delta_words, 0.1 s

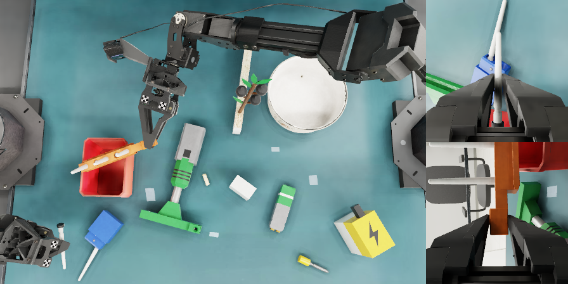R -118 663 146, -35 30 -89, 1 95 31, 18. L -285 715 -46, 49 85 -18, -82 52 25, 5. Camera 791, 0 98 20, 100 0 0

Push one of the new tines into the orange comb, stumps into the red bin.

R left 8 up 3 away 7 tipnear 12 cw 2 tipleft 1 close 13 L right 7 up 38 away 14 tipaway 8 ccw 6 tipleft 2 close 5
